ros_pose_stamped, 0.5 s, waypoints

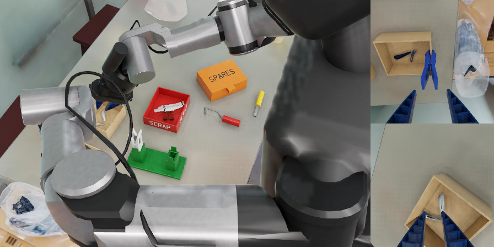R 570 -108 60, 49 8 -87, -75 -48 -47, 21. L 531 123 143, 24 -1 -97, 5 100 0, 41. Camera 85 414 937, 22 -53 -82, -92 -38 0
right_pose: {position: {x: 0.5703, y: -0.1085, z: 0.0597}, orientation: {x: -0.836, y: 0.484, z: -0.198, w: 0.163}}
right_gripper: {position: 0.0214}
left_pose: {position: {x: 0.5306, y: 0.1227, z: 0.1434}, orientation: {x: 0.024, y: 0.992, z: -0.004, w: 0.123}}
left_gripper: {position: 0.0409}

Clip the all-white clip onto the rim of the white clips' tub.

right_pose: {position: {x: 0.4641, y: -0.0625, z: 0.1357}, orientation: {x: -0.775, y: 0.604, z: 0.062, w: 0.174}}
right_gripper: {position: 0.0451}
left_pose: {position: {x: 0.5308, y: 0.1229, z: 0.1436}, orientation: {x: 0.024, y: 0.992, z: -0.004, w: 0.123}}
left_gripper: {position: 0.0421}
